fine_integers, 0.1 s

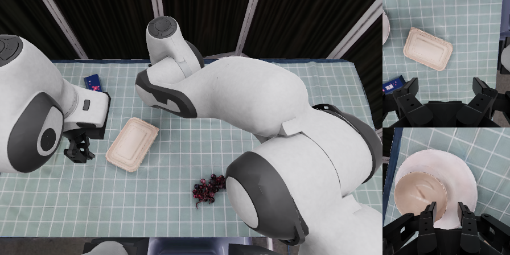R 611 119 109, 13 6 -99, -90 -42 -15, 35. L 326 257 297, -1 -1 -100, -100 -3 1, 85. Camera 156 1 867, 36 2 -93, 8 -100 0
61104,11942,10852,-25417,16215,-1212,3474,32621,25740,29700,22483,-21723,-71,8497

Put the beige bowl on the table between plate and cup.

61020,12043,10872,-25438,16157,-1132,3484,32617,25740,29696,22482,-21722,-73,8499
